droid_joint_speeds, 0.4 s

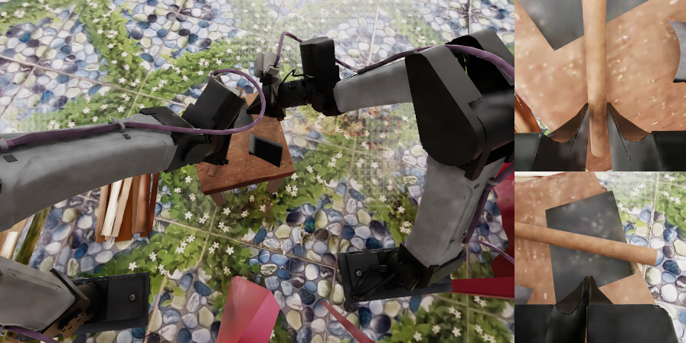R joints 18 127 66 19 -58 -36, 399 -36 273, 10 93 -35, 99 -12 -1, 0. L joints -45 108 61 -17 -11 -21, 293 50 271, 45 -17 -88, -35 -94 0, 16. Camera 59 3 832, 30 -7 -95, -9 -99 4

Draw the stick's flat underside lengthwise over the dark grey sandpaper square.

[0.00, 0.00, 0.00, 0.00, 0.00, 0.00, 1.00, 0.14, 0.40, 0.56, -0.10, 0.06, 0.13, 1.00]
